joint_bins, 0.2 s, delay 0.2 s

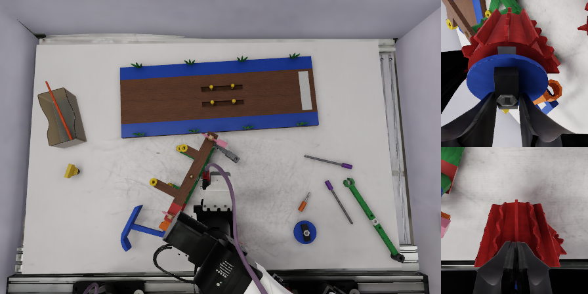R joints 57 108 106 -78 16 55, 219 -1 174, 34 0 -94, 1 -100 0, 3. L joints -87 105 85 -65 -51 6, 153 -4 162, 78 -1 -62, -62 -1 -78, 17. Camera 310 -6 841, 13 -1 -99, 0 -100 1

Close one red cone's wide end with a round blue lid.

128 128 128 128 128 128 0 130 128 126 132 128 130 0
